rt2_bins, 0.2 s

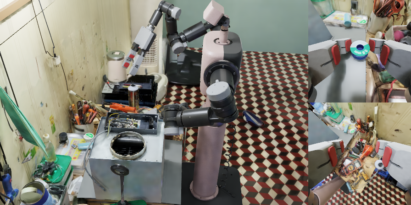R 514 -136 396, 43 38 -82, 51 -85 -13, 106. L 521 117 98, 83 7 -55, 12 -99 6, 47. Camera 123 1552 1344, 12 -82 -56, -99 -14 0

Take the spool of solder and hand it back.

0 128 128 128 128 128 128 0 136 128 134 131 132 119 142
